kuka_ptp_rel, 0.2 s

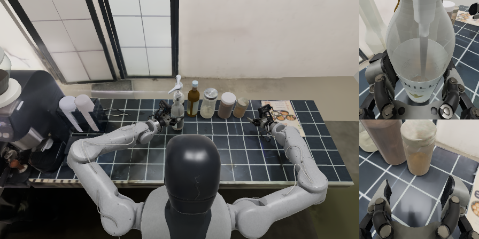R joints -137 22 124 -72 7 -32 0, 597 -434 109, 80 46 -38, 50 -87 0, 90. L joints -30 -48 38 -100 -13 1 20, 564 32 175, 65 -75 -13, -76 -65 0, 80. Camera -135 33 1117, 57 -1 -82, 0 -100 1

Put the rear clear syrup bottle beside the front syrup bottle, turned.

R: GRIP(90.8)
L: PTP_REL {A1 -0.45, A2 1.29, A3 -0.08, A4 -1.56, A5 -2.77, A6 6.45, A7 -0.38}
L: GRIP(68.3)
